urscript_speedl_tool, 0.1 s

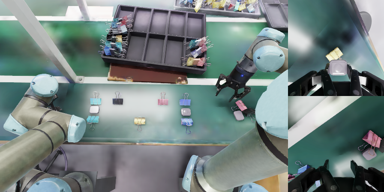R 381 709 328, -22 91 -36, 84 -1 -55, 60. L -490 704 280, -57 82 9, -65 -38 -66, 48. Camera 777, 0 90 43, 100 0 0

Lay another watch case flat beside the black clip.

speedl(in_tool([0.194, 0.313, -0.104, 0.49, 0.17, 1.01]), a=5) # right
rq_move(79) # right
speedl(in_tool([0.000, 0.000, 0.000, 0.00, 0.00, 0.00]), a=5) # left
rq_move(231) # left
